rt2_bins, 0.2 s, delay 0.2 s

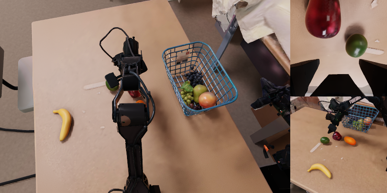R 513 -55 102, 46 18 -87, -30 95 3, 80. Camera 4 -15 842, 45 -13 -88, -26 -97 1

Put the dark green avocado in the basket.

0 130 130 130 125 136 127 0
